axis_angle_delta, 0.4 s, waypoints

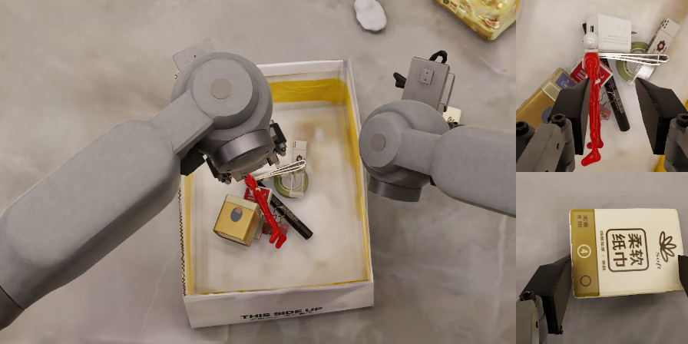R 612 -222 22, 46 -31 -83, -38 -91 13, 67. L 522 26 107, 21 -13 -97, 37 -91 20, 34. Camera 113 42 1055, 39 -2 -92, -4 -100 0

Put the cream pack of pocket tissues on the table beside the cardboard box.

right position: 0.0 0.0 -0.7; rotation: -0.95 0.25 0.18 0.2; gripper: 6.1
left position: -0.2 1.2 -0.6; rotation: 0.32 0.65 0.69 2.6; gripper: 3.3
